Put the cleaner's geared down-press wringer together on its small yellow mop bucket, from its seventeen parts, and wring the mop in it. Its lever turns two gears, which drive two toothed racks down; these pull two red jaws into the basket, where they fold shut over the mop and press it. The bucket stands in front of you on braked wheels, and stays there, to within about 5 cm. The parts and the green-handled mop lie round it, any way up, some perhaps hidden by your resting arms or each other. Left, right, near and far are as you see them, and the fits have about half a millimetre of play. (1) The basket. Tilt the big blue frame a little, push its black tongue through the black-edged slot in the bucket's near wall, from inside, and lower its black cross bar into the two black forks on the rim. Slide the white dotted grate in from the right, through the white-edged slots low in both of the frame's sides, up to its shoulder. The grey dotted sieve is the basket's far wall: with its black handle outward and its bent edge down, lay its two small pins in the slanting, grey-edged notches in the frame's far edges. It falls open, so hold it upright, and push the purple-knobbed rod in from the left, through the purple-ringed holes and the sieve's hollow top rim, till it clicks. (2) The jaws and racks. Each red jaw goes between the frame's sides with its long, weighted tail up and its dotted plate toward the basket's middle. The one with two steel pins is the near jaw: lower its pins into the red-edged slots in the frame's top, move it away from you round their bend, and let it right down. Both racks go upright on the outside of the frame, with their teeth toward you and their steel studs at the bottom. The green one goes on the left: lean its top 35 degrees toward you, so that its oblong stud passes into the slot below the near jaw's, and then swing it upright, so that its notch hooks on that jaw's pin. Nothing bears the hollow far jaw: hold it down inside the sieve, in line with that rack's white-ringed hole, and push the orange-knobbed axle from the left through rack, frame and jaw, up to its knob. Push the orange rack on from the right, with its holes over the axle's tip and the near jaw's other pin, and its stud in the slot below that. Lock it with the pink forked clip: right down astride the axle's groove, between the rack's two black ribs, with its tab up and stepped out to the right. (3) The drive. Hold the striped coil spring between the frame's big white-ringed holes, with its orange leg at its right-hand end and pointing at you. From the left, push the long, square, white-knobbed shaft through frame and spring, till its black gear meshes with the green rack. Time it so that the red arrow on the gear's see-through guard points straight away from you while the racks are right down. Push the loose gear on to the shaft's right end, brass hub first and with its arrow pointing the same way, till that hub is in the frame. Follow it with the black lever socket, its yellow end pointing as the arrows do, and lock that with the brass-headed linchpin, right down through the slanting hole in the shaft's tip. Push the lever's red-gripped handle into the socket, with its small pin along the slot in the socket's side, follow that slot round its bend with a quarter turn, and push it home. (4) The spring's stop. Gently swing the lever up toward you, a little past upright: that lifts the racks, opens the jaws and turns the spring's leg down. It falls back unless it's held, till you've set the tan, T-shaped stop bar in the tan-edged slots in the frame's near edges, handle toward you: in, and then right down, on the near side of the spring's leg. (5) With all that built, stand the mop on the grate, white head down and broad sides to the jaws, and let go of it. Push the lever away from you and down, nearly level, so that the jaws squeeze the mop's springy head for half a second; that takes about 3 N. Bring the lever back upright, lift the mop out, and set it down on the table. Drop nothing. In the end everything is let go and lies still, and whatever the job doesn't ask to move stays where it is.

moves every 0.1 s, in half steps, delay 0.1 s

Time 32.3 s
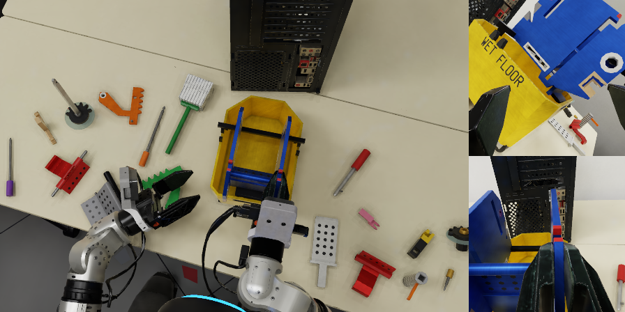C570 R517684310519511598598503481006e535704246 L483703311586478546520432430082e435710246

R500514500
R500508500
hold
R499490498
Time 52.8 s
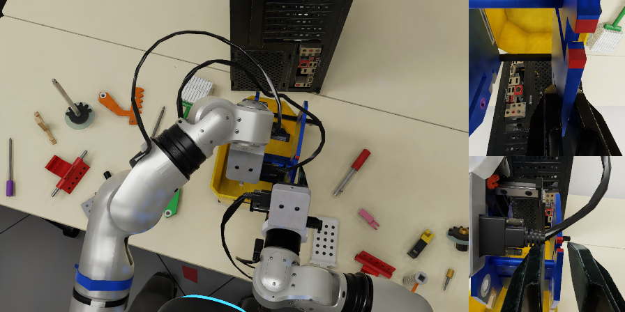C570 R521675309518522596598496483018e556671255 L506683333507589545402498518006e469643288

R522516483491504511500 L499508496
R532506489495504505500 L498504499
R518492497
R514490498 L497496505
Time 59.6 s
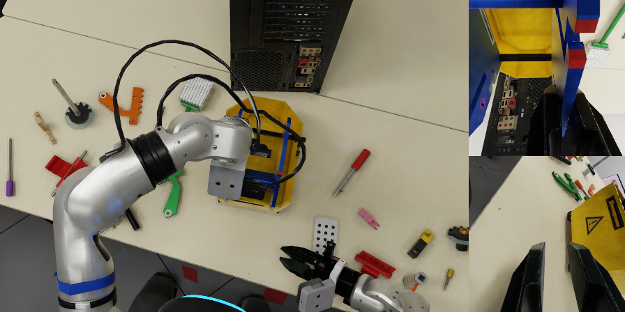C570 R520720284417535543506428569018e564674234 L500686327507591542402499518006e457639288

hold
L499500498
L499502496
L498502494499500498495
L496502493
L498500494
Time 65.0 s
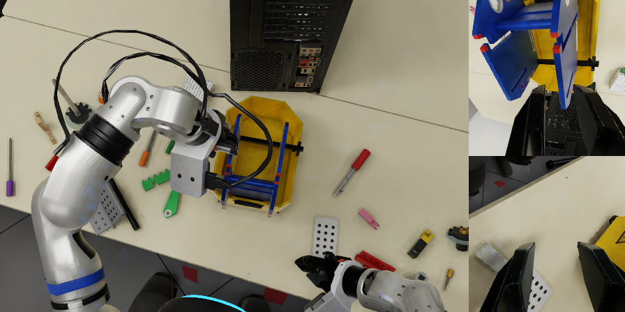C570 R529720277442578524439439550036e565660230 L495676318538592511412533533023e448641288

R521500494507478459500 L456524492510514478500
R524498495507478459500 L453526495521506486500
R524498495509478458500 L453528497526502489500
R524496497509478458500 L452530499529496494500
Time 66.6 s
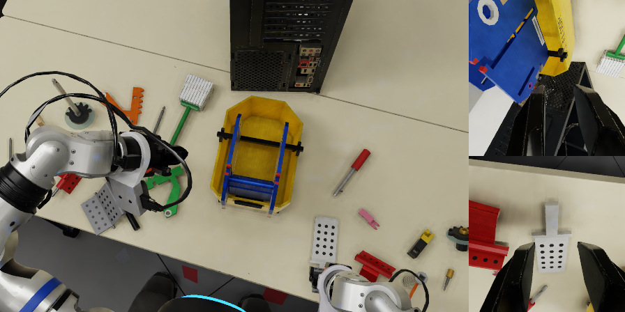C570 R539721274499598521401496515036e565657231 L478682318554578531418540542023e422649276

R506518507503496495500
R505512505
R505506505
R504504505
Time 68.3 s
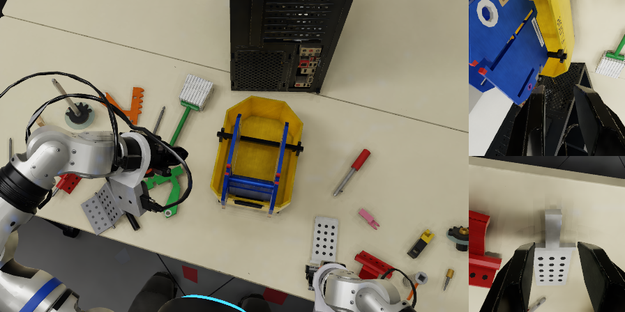C570 R539728276501598522401498514036e565662235 L478683318554578531418540542023e422649277

R504516505
R501518504
R502516506
R503510503
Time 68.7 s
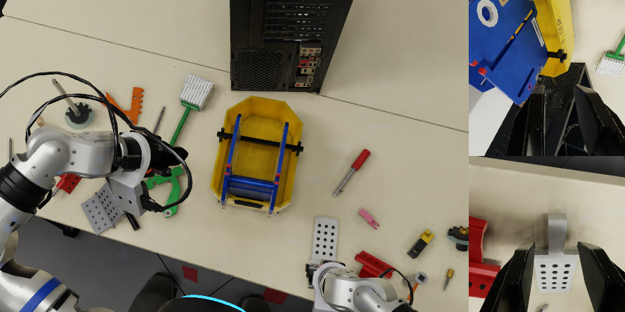C570 R540732276502598522401499514036e565664236 L478683318554578531418540542023e422649277

R503510503
R503512503
R501510504
R501504502
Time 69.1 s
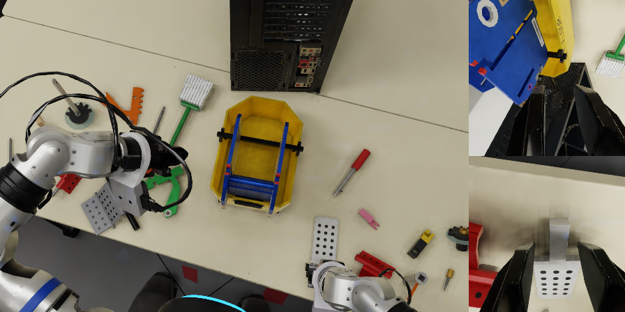C570 R540733277502598522401499514036e565665236 L478683318554578531418540542023e422649277

R499504498500500500464
R499504498500500500464
R499504496498500501479
R501504496498500499488
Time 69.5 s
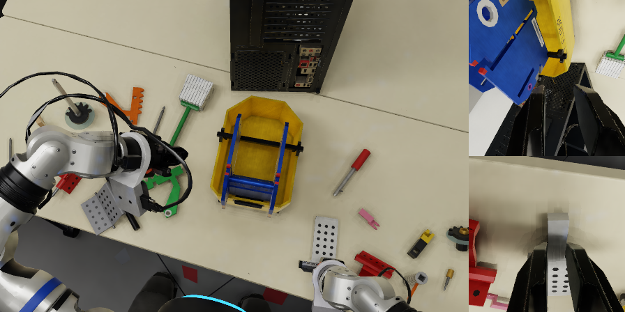C570 R540733278502597523401499514013e565665236 L478683318554578531418540542023e422649277

R500504494498500499487
R498504494498500501488
R498504494
R501504496
R500504494
R500504494
R500504494
R501504496
R501504496
R500504494
R498504494
R500504494
R500504494
R501504496
R501504496
R500476494
R498446494
R501426525506490507490
R502422558516480514490
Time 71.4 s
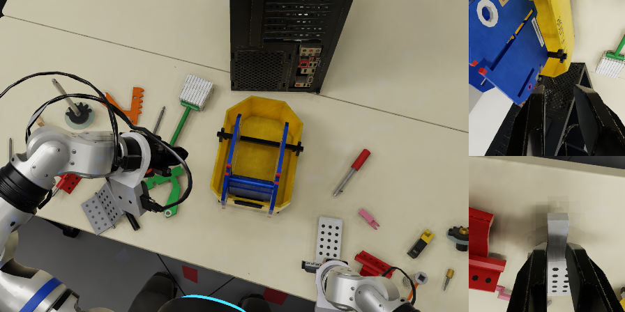C570 R541729278503597523401500514013e565663236 L478683318554578531418540542023e422649277

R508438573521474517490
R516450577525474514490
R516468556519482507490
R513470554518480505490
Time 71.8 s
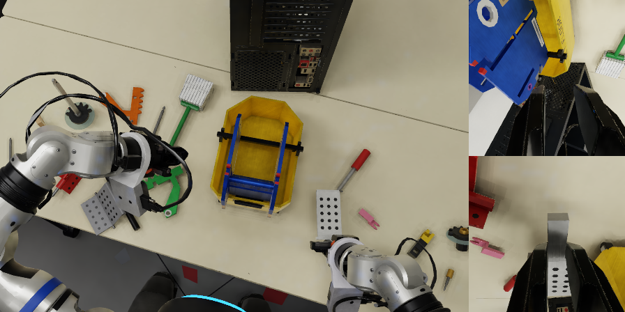C570 R542719288490594533401490499013e564660237 L478683318554578531418540542023e422649277

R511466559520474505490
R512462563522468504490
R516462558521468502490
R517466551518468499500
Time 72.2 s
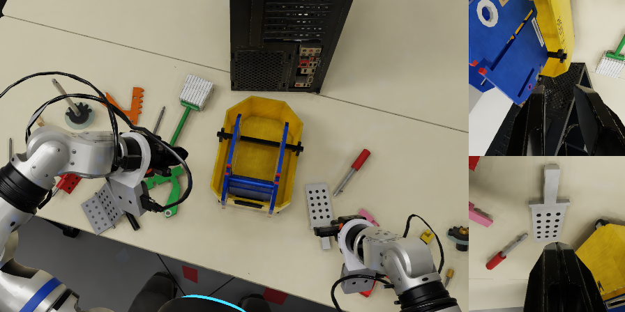C570 R543716297479590539403486481000e564660240 L478683318554578531418540542023e422649277

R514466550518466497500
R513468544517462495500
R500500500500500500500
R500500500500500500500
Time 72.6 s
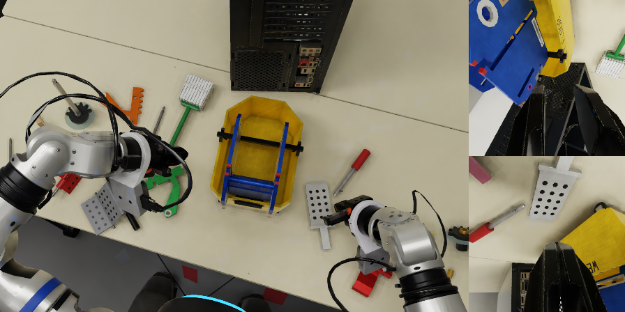C570 R544713303472587541408488462000e563660244 L478683318554578531418540542023e422649277

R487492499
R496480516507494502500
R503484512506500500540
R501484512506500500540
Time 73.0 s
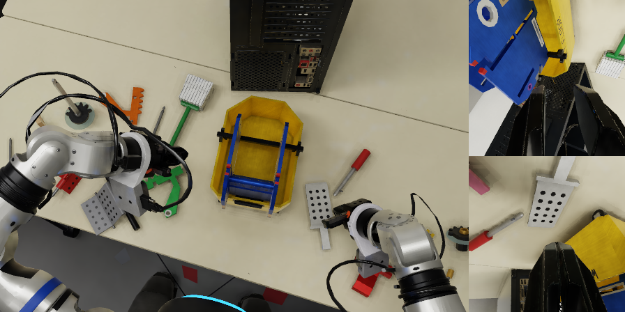C570 R544714302471588538408486463006e563661244 L478683318554578531418540542023e422649277

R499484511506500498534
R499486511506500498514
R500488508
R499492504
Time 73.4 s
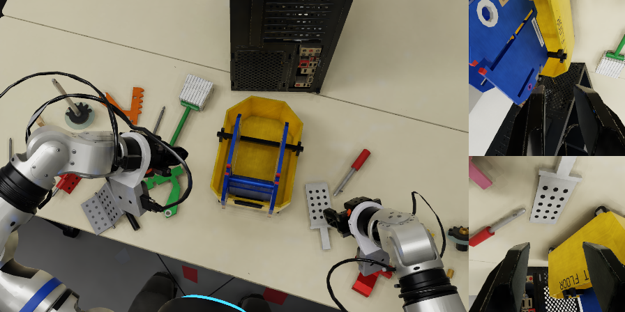C570 R544713303472587540408487463044e563660244 L478683318554578531418540542023e422649277

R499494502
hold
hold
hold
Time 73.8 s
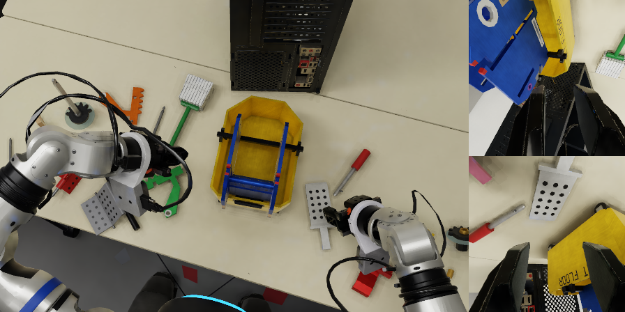C570 R544712303472587540408487463044e563660244 L478683318554578531418540542023e422649277

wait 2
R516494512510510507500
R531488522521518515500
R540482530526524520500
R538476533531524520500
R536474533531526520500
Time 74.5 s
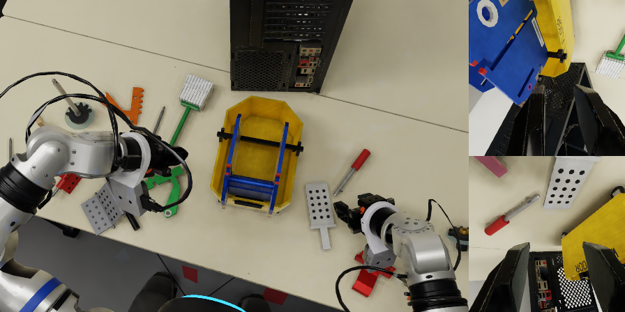C570 R549711306471580552406484471044e564661240 L478683318554578531418540542023e422649277

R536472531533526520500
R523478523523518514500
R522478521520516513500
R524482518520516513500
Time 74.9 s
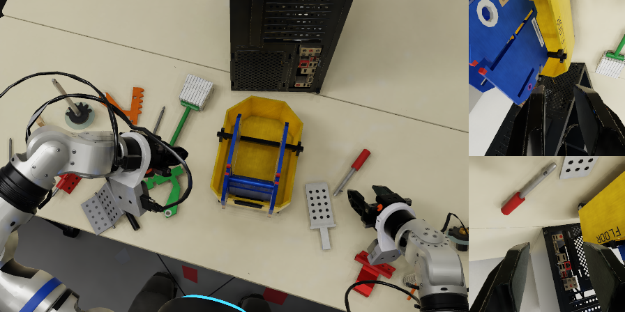C570 R554707310471568568404479481044e565662237 L478683318554578531418540542023e422649277

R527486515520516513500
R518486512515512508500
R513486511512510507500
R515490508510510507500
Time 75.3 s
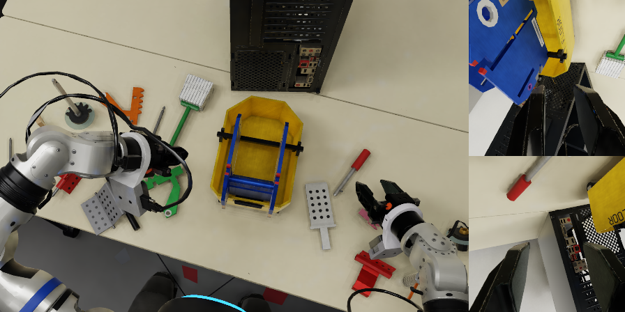C570 R558705313473559576404474486044e565664235 L478683318554578531418540542023e422649277

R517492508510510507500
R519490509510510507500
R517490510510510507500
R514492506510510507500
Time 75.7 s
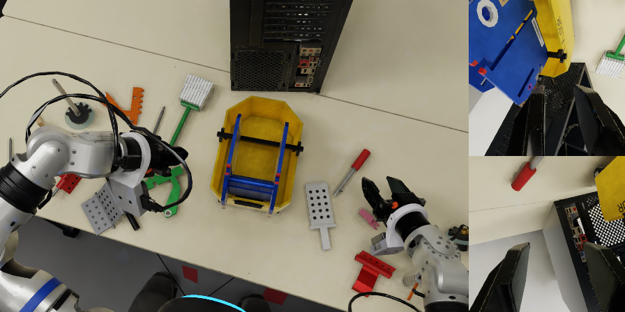C570 R561704314475554580405472490044e565664235 L478683318554578531418540542023e422649277

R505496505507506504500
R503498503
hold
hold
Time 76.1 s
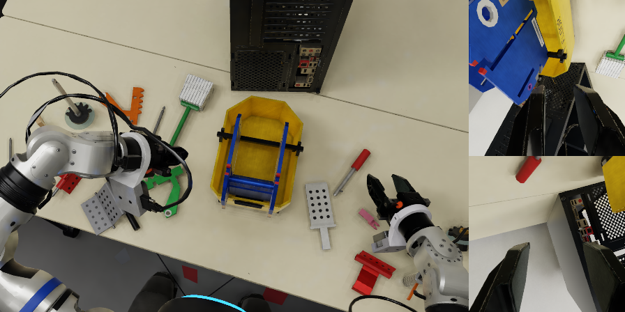C570 R562703315478551583405471492044e565665234 L478683318554578531418540542023e422649277

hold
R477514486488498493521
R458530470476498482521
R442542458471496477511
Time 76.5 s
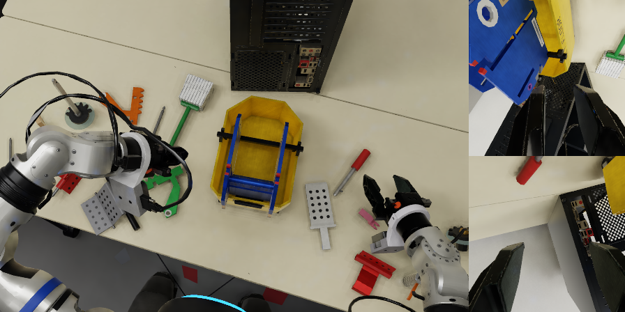C570 R561704314479554582404473493059e565664234 L478683318554578531418540542023e422649277

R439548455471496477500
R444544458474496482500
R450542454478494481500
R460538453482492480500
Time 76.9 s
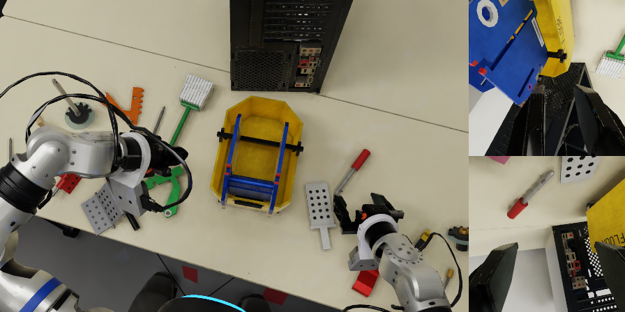C570 R551711307485568572401485494065e565663232 L478683318554578531418540542023e422649277

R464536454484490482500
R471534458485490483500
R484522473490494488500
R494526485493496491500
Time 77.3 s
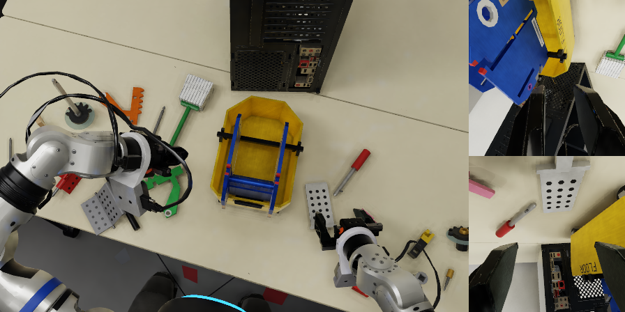C570 R544715301487574566401492490065e565663232 L478683318554578531418540542023e422649277

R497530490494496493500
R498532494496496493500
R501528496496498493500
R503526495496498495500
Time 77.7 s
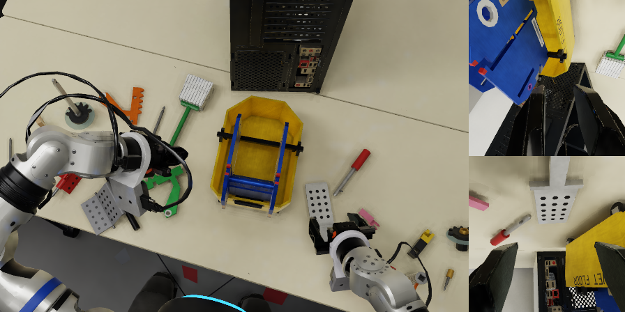C570 R542719300488576564401494487065e565664233 L478683318554578531418540542023e422649277

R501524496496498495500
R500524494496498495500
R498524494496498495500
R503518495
